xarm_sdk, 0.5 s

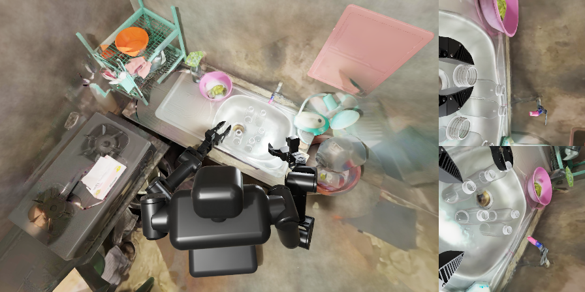R 371 -331 167, 78 24 -58, 27 -96 -4, 94. L 534 -80 46, 73 -67 -15, -68 -74 2, 33. Camera -33 -3 1311, 32 -2 -95, -7 -100 -1
right.set_servo_cartesian([370.6, -331.0, 167.1, -176.5, -54.2, 12.8])
right.set_gripper_position(850)
left.set_servo_cartesian([534.1, -80.5, 46.0, 172.2, -81.5, -34.8])
left.set_gripper_position(294)

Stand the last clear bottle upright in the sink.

left.set_servo_cartesian([534.8, -79.6, 36.8, 173.7, -81.5, -36.2])
left.set_gripper_position(80)
